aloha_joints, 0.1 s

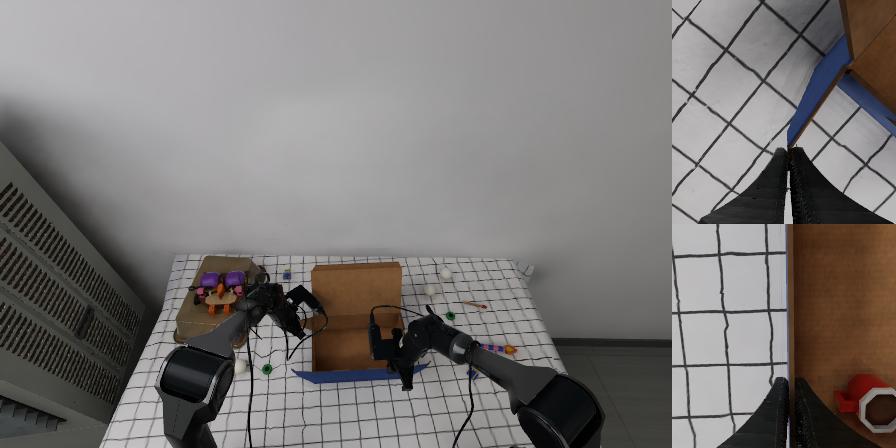R joints 35 93 -53 13 48 -68, 223 -94 87, -2 21 -98, 100 7 0, 3. L joints -14 102 -64 -14 47 40, 338 175 80, 12 -15 -98, -72 -70 2, 2. Camera -67 48 936, 69 1 -73, 1 -100 0
[-0.249, 1.776, -1.109, -0.238, 0.814, 0.694, 0.02, 0.612, 1.618, -0.928, 0.230, 0.843, -1.184, 0.03]

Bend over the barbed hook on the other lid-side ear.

[-0.275, 1.760, -1.090, -0.198, 0.789, 0.512, 0.00, 0.613, 1.635, -0.905, 0.230, 0.812, -1.189, 0.00]
